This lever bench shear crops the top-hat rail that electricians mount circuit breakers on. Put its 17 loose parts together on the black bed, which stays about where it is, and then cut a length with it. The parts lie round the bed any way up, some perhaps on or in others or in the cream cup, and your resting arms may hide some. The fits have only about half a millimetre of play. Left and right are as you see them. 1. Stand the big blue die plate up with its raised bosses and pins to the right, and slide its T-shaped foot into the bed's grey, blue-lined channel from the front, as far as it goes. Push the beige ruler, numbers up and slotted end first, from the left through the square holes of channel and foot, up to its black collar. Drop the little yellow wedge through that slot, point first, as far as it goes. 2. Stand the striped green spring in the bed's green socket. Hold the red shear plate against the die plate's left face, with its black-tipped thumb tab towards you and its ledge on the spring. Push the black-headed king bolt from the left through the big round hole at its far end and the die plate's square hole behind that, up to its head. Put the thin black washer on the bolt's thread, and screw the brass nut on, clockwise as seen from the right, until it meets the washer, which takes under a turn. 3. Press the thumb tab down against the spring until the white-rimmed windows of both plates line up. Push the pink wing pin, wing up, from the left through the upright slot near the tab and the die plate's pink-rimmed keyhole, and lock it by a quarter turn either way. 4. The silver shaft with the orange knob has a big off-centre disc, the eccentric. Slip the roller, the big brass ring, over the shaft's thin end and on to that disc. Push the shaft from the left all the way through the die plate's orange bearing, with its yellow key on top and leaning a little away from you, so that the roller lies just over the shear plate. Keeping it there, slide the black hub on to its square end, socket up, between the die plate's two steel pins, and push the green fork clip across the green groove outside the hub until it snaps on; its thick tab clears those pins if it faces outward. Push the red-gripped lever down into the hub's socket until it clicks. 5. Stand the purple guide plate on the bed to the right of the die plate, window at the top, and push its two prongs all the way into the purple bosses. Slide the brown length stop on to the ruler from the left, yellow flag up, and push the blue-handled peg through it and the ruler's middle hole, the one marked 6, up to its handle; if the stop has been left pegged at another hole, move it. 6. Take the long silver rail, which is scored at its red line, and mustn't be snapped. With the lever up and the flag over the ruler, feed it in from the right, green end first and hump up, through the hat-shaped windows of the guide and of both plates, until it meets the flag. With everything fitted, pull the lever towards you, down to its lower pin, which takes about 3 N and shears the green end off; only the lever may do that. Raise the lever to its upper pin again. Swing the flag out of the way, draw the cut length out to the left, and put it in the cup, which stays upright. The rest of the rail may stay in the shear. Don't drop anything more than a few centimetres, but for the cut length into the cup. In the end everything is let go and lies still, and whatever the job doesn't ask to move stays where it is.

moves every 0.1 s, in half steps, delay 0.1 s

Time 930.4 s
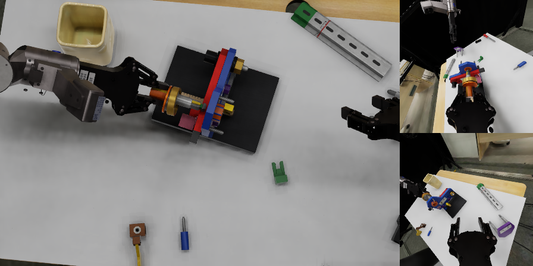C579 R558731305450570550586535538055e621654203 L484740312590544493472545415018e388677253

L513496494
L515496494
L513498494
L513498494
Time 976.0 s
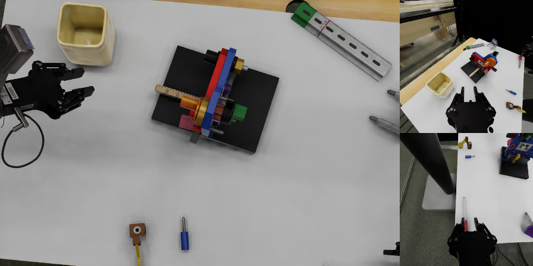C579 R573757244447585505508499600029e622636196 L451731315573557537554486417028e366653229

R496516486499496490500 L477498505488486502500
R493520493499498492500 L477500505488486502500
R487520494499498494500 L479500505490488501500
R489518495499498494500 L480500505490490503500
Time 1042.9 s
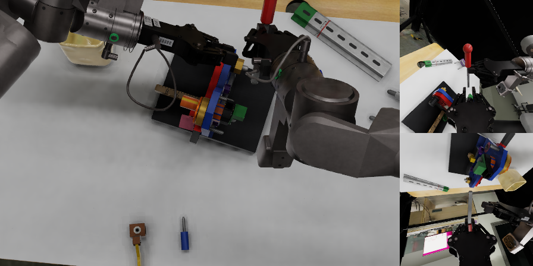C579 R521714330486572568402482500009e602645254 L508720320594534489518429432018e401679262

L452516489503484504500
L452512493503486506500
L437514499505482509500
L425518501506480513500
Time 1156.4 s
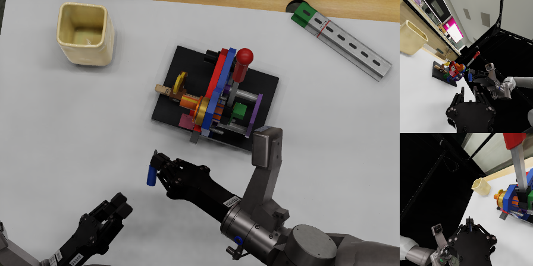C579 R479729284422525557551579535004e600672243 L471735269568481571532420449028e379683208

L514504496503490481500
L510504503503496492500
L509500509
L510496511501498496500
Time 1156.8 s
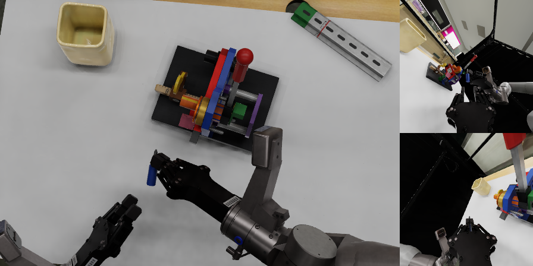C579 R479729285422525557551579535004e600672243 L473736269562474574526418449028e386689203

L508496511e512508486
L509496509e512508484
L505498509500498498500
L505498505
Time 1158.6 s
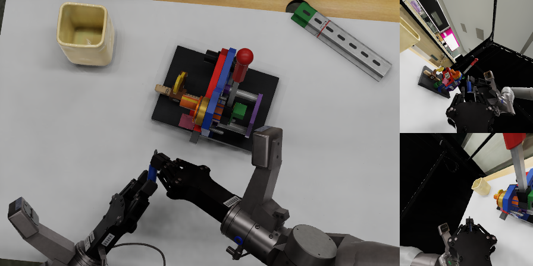C579 R479729285422525557551579535004e600672243 L479733278561471574524418448028e391693203

L509494509
L509494507
L507496503500500498472
L504498499500500498472
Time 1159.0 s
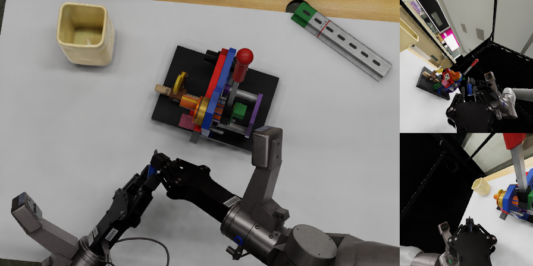C579 R479729285422525557551579535004e600672243 L480732280560471574524418448016e391693203

L502500498500500500484
L502500498500500500488
L502500498500500500488
L500500498500500500488
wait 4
R500500500500500500514
R500500500500500500511
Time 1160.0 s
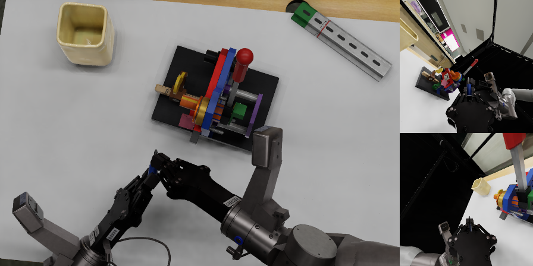C579 R479729285422525557551579535006e600672243 L481732280560470574524418448012e391693203

R500500500500500500508
hold
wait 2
R515494490
R531490477
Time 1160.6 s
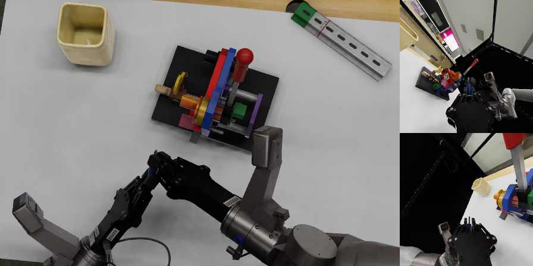C579 R480729284422525557551579535014e601671242 L481732280560470574524418448012e391693203

R538488472
R538488472
R537492489
R535498505
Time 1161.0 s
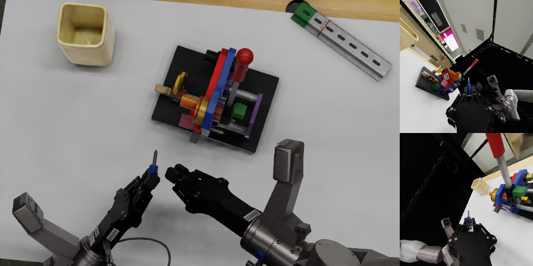C579 R488726279421525557550579535014e607667237 L481732280560470574524418448012e391693203

R549502519 L500502500499498508490
R564504525502502498500e533472459 L500504502498498514490
R558506526e527478464 L500502500498500512490
R558506524500500486500 L500506502498498516490
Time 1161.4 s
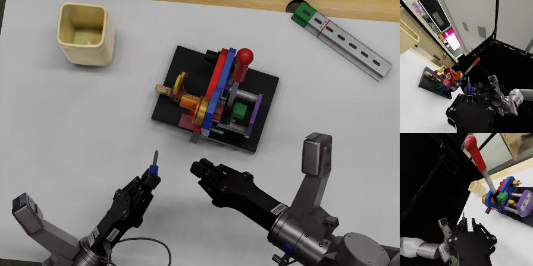C579 R498727283422525557551578535014e612661231 L481733280561476575530419449012e389691203

R564504525499498478500 L501510506497496523490
R572498534501498476500 L501510506497496523490e487488494
R543498520500500486500 L501504504500498512490e496494486
R544496522502500486500 L497512508498496514490
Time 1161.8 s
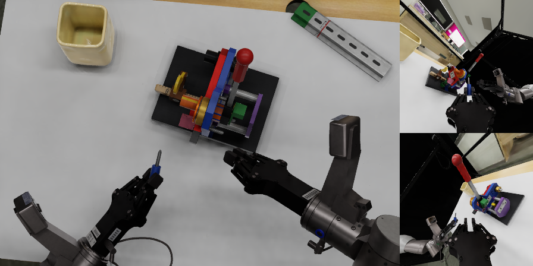C579 R510728287426537556561571535014e617654225 L481734280563485577542424451012e386689204

R557502520499498480500 L498520512497496521490
R573500532501500478500 L498518512497496523490
R546496524502500486500 L499512508498498514490
R546496524502498486500 L501514508498498514490
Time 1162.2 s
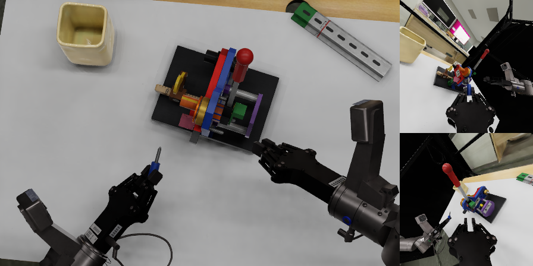C579 R520729291430547554569563535014e620648220 L480738282562496579554429454012e385688203

R560500524499496480500e509484466 L500526512499498522490e503502493
R574498534501500478500e509484464 L500526516497498523490e505502493
R548498523502502488500 L498516514498496514490
R548500521502500486500 L500516514500496514490
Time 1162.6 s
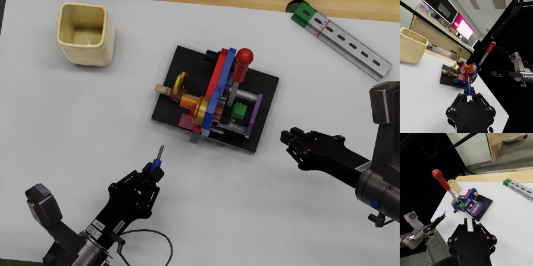C579 R532729295436556553576554536014e621645215 L480743284561506579564437455012e385688203

R560502526499496478500 L500528516497496521490
R574498534501498476500 L499530520497496523490
R548496525502500486500 L500514516500496514490
R548498523502500484500 L501518520498496516490
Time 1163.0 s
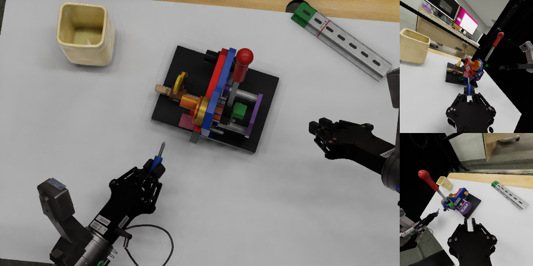C579 R543730299443564551582544537014e622643212 L480748286557515581573446458012e387690203

R560502526499498478500 L502532526498496527490
R559496530501500482500 L502526526499496522490
R552496527503500492500 L502528528499494524490
R554500525 L501540534497494535490
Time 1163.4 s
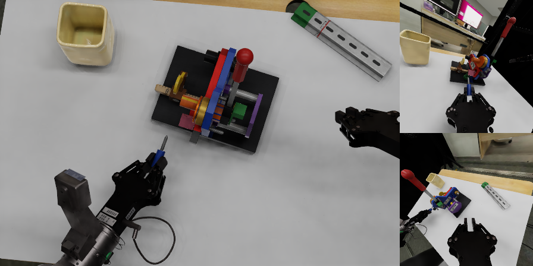C579 R553731303449571549585535538014e622642211 L480755291551527582583461461012e390692205

R541500516 L506536540497494537490
R517498508 L508528541497494535490
L508516525499496520490
L508508525501496518490
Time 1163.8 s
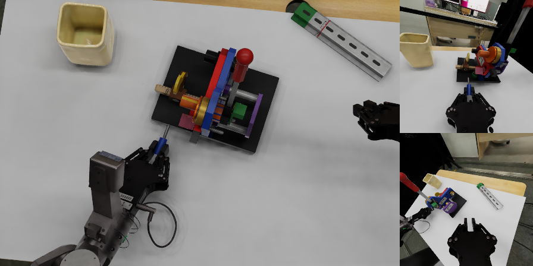C579 R558731305450571550586535537014e622641210 L481761297540539583591480465012e395696208

L504516526497496525490
L508508527497496523490
L507504523498498514490e525514505
L509500519501498508490e520512501
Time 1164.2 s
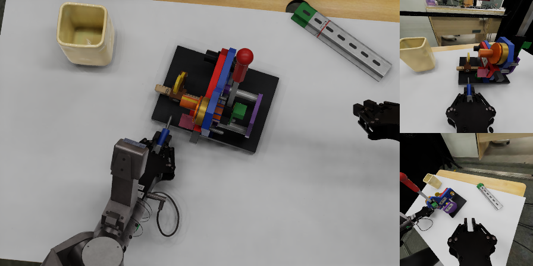C579 R558731305450571550586535538014e622641210 L483764301532547582594493467012e399699210

L503500518501498506490
L503500518499498506490
L503500518499498506490
L505500518499498506490
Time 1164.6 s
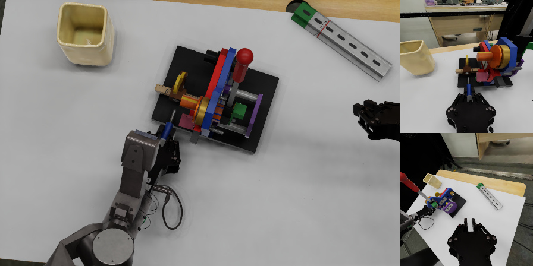C579 R558731305450571550586534538014e622641210 L483764304529548582595497468012e402701211

L502500514
L499498508
L497502505
L496502503
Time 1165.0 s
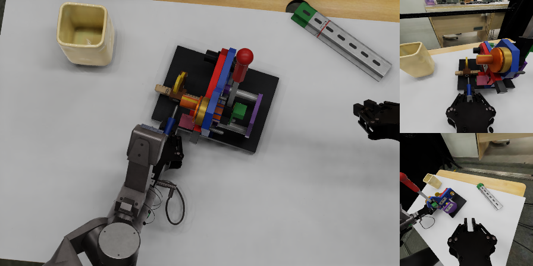C579 R558731305450571550586534538014e622641210 L484764305528549582595499468012e403702212

hold
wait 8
L503498506502500502490
L503498510
L505498509
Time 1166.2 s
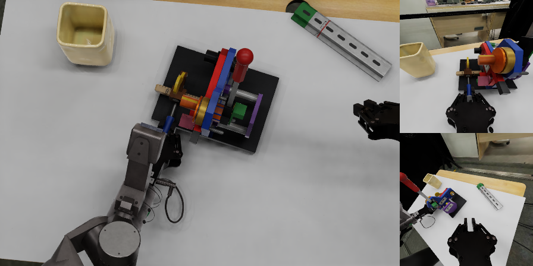C579 R558731305450571550586534538014e622641210 L484764307527549583595500469012e403702213

L505500507
L505500505
L503500506
L505500507
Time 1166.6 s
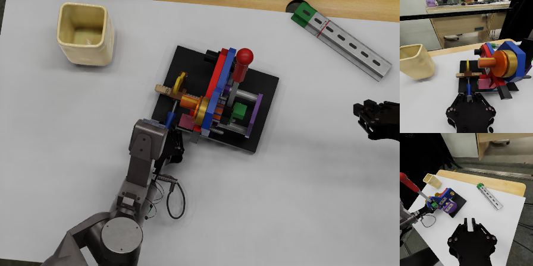C579 R558731305450571550586534538014e622641210 L484764308527548583595500469012e404702213

L505500507
L505500507
L505500505
L505500505
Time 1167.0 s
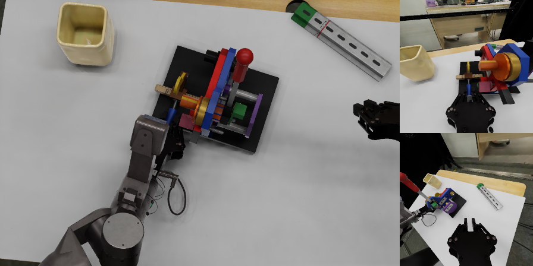C579 R558731305450571550586534538014e622641210 L484764310527548583595500469012e405702214

L505500505
L505500507
L505500507
L505500507
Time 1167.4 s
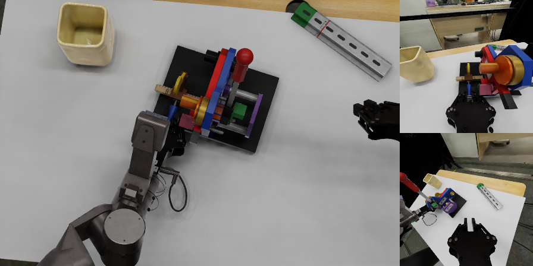C579 R558731305450571550586534538014e622641210 L485764311527548583595500469012e405703215

L505500505
L505500505
L505500507
L505500507
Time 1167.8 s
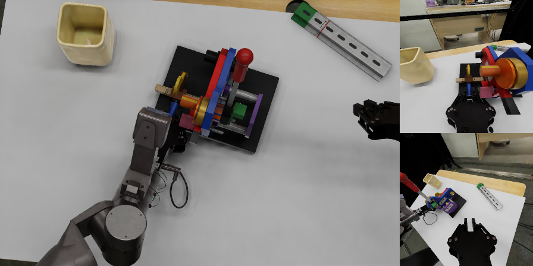C579 R558731305450571550586534538014e622641210 L485764313527548583595500469012e406703216

L505500507
L505500505
L505500505
L500500500
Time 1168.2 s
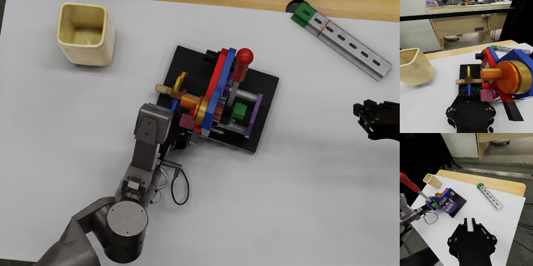C579 R558731305450571550586534538014e622641211 L486764314527549583595500469012e407703217

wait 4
R503504504503494495500 L500500498500500500514
R505506509507488493500 L500500498500500500511
R516518526509482491511 L497494490500500500508
R526532539510480488511 L495488482
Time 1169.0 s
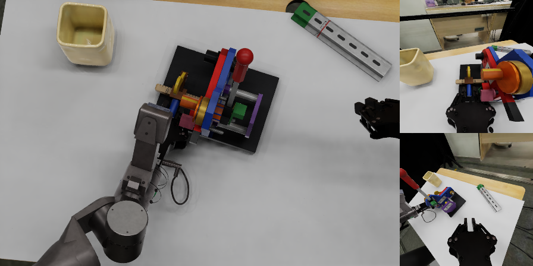C579 R559732307449571549584529547017e622642213 L485763313527548583595500469022e406703216

R533540548511482490517 L492486473
R533544548509482491512 L492484469
R528540538507488491507 L492486471
R524540539505488493511 L475476477496504499500
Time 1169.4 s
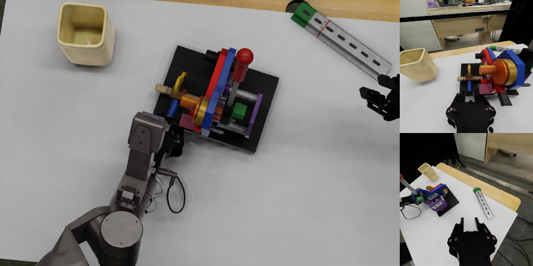C579 R566739317448571548579519558034e620645223 L483760309527548583595500470022e401700213

R524544541505486493510 L453466482493506497500
R527544545507488491506 L446458490494506499500
R520546542507488491500 L446458492494508499500
R516548540507486493500 L445456496493508497500
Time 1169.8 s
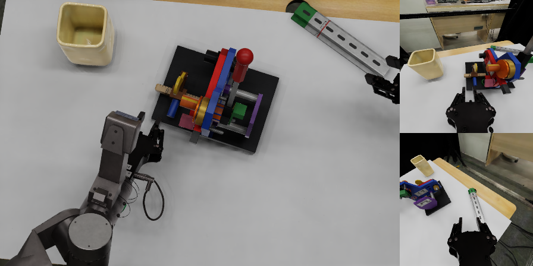C579 R571747326447571547574511566042e615649232 L474753306531552579594496465022e391694212

R516548542507486493500e464544548 L439456497492506499500
R512532525503492493500e477532525 L463470497496504499500e464464491
R501528520503492495500 L464470501496506499500e466462491
R495534525505488495500 L452468501492508497500
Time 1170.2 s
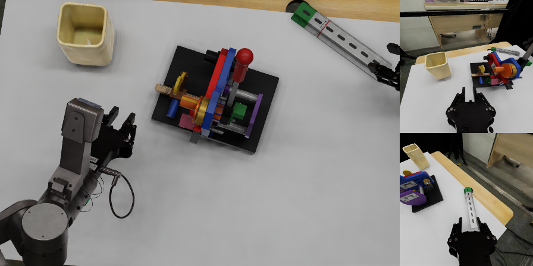C579 R573753332446571545568505573042e610655240 L465747305535556575592492462022e380683211

R494540531507486493500 L439454509494506499500
R496528517503492495500 L462470505
R492524511502496498500 L465472507496506501500
R486526512502496498500 L454468505492508497500
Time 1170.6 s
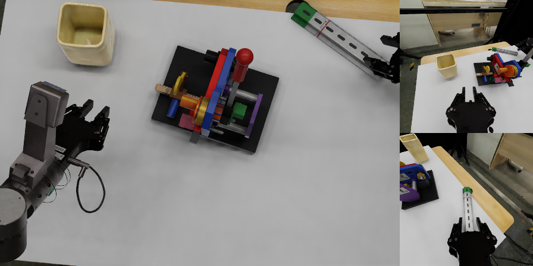C579 R573759337446571545564500577042e604660246 L456740306539559571591488460022e372671213

R480528513502494498500 L441458514494508499500
R485518506 L444458516492510497500
R494508499 L442458518492510499500
L458472516494508501500
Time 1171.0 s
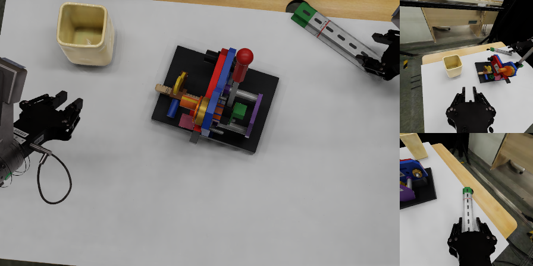C579 R571762339445571544562499578042e601663248 L444731310545562564588482455022e365653218

L460476518490510499500
L458474520488510498500
L457474526492510501500
L489492522485514496500
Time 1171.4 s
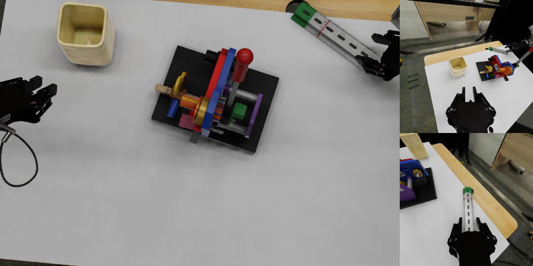C579 R570762339445571544562499579042e601663248 L437727313551566556584477451022e363642222

L510504525479516495500
L512496527489508492500e513606478
L515492522497502492500
L515504506
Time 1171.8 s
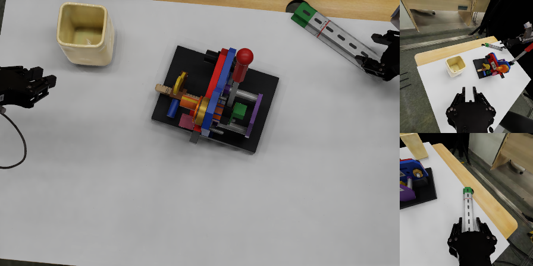C579 R570762339445571544562499579042e601663248 L439728317557570544579469447022e365653220

L518508499498504498500
L516508498
L514508500498502498500
L514510498496502499500
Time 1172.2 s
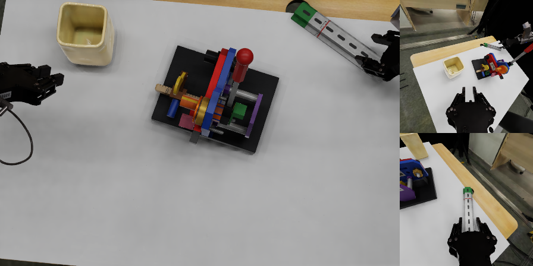C579 R570762339445571544562499579042e601663248 L442729317558570543578468446022e366659220

L514510498
L510506499
L504504497
hold
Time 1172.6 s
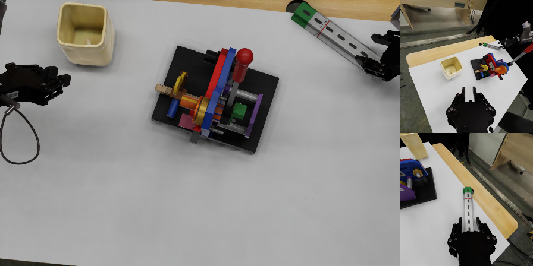C579 R570762339445571544562499579042e600663249 L444730317559570541578467446022e367661221

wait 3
R495510505
R489520510
R483522510
R483516510
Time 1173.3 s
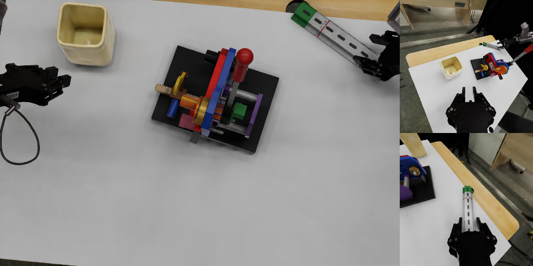C579 R569765340446572544562499579042e598665250 L444730317559570541578467446022e367661221

R485512510
R491506507
R491504505
R489506508
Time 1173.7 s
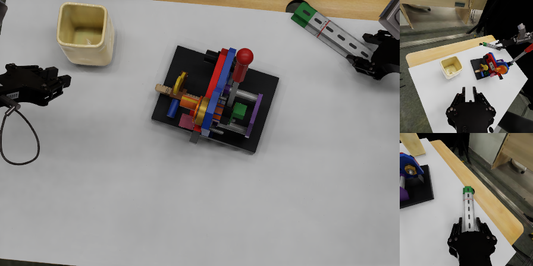C579 R568767341446572544562499579042e594668251 L444730317559570541578467446022e367661221

R487508508
R487508508
R491504505
R494500503500500502460
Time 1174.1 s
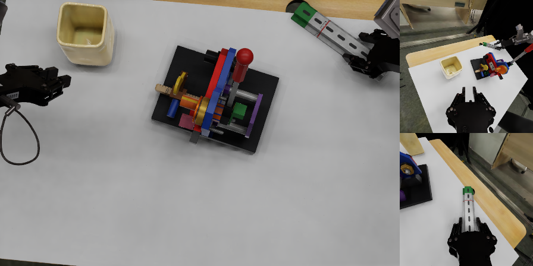C579 R566769342446572543562499579042e592670252 L444730317559570541578467446022e367661221

R496498503502500502460
R496498503500500502470
R496498503500500502475
R496498503500500502475
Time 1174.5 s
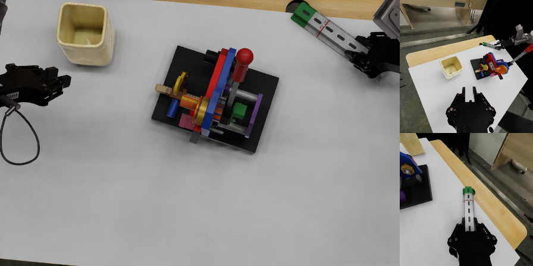C579 R566769342445571544561499579026e592670253 L444730317559570541578467446022e367661221

R496498503500500502475
R496498503
hold
hold
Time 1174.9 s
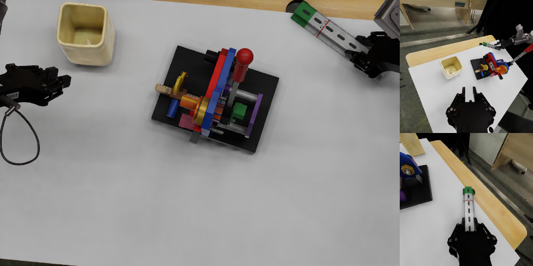C579 R566769342445571544562499579026e591670253 L444730317559570541578467446022e367661221

hold
hold
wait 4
R500488500
R500478500
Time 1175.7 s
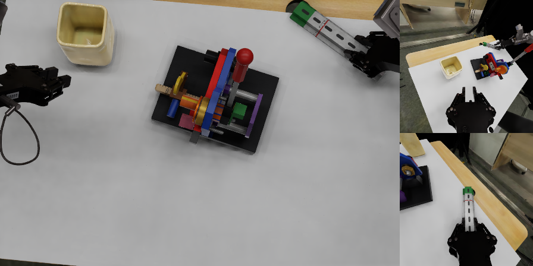C579 R565769342444571543561500579026e593669252 L444730317559570541578467446022e367661221

R505464493502496498490
R506458483501494496490
R502462459499488494490
R497470440499482494490
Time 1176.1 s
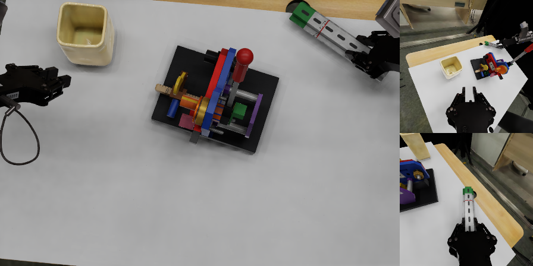C579 R565762338444572540557499582026e600663249 L444730317559570541578467446022e367661221

R498476432499482494490
R500486460499490496490
R496486460500492498490
R492482443500488498490
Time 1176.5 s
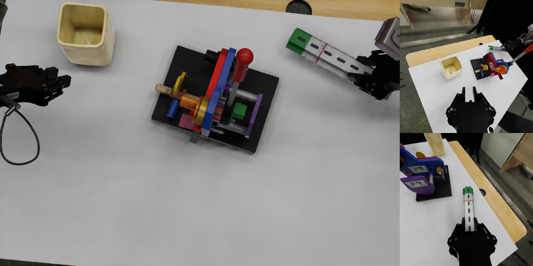C579 R563758327442574534549498587026e608656243 L444730317559570541578467446022e367661221

R492482428500486498490e537482450
R498486456500492498490e525492464
R490484457500494502490
R484480442500490502490
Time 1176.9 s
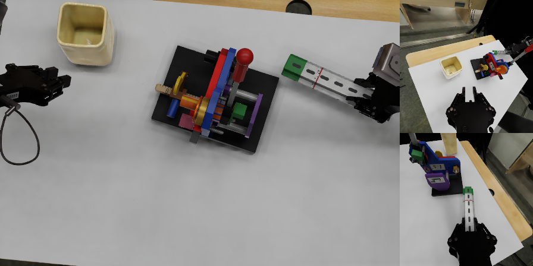C579 R561755315440574529542498591026e613653236 L444730317559570541578467446022e367661221

R482478434500488500490
R492486457500494500490
R491486465500496502490
R489486463500494502490
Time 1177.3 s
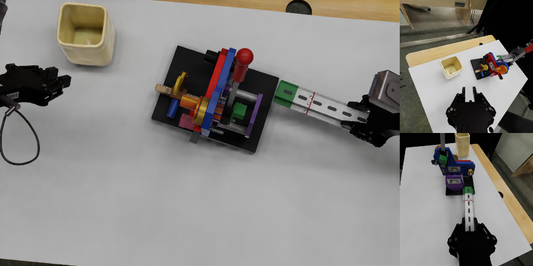C579 R558752305437574525536499593026e616650230 L444730317559570541578467446022e367661221

R487486464
R490488471500496500490
R493490477
R498494486
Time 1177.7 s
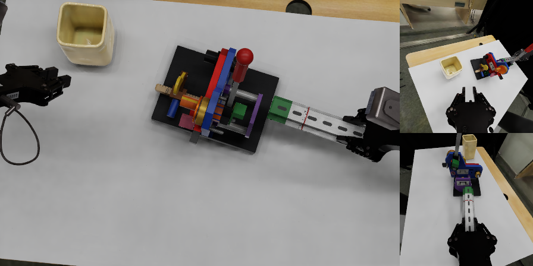C579 R555750298436573523533500594026e618648226 L444730317559570541578467446022e367661221

R495498493502498500490
R491500495
R487500494
R487500492500498502490
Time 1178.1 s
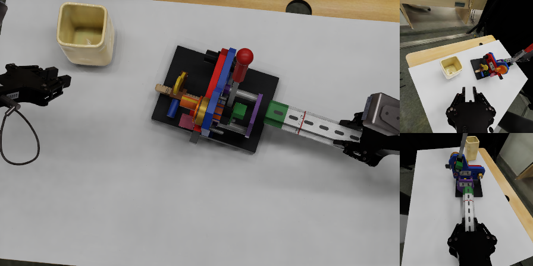C579 R553749297436573523533499595026e618648225 L444730317559570541578467446022e367661221

R489502492
R491502493
R493502495
hold
